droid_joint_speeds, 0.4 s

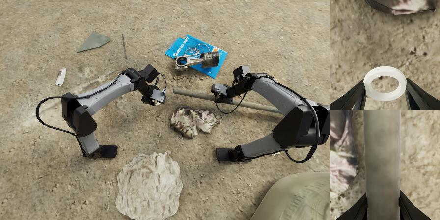R joints 4 104 73 -56 -23 -76, 331 -312 74, 1 40 -92, 99 -15 -5, 33. L joints -40 121 102 -62 18 66, 304 71 96, -9 -34 -94, -95 31 -2, 54. Camera 51 0 722, 30 2 -96, 2 -100 -1

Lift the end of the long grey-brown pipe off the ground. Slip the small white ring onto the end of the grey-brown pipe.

[0.00, 0.01, 0.01, -0.03, 0.03, 0.00, 1.00, 0.34, 0.11, 0.19, 0.13, 0.69, 0.03, 0.86]
